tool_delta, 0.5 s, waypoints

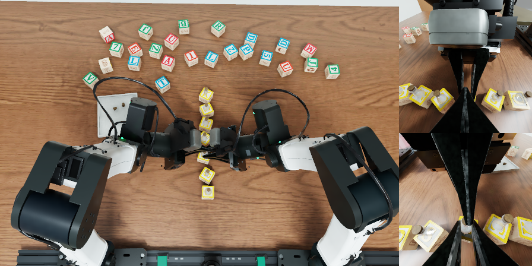R 34 833 245, -90 43 -2, -2 1 100, 17. L 21 808 248, 91 41 4, 5 0 -100, 0. Camera 877, 2 94 34, 100 -2 0

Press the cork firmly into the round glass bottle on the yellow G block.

R500500500500501500496 L527497490503505509500
